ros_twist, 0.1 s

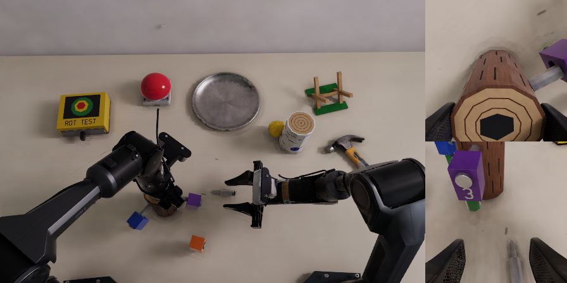R 239 -42 58, 9 91 -41, 99 -10 -1, 54. L 235 125 118, 0 0 -100, -67 -74 0, 70. Camera 1 1 876, 43 0 -90, -2 -100 0

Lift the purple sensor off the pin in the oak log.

right_twist: {linear: {x: -0.087, y: 0.072, z: 0.054}, angular: {x: 0.09, y: 0.00, z: -0.13}}
right_gripper: {position: 0.054}
left_twist: {linear: {x: 0.006, y: 0.002, z: 0.000}, angular: {x: 0.00, y: -0.05, z: 0.07}}
left_gripper: {position: 0.050}
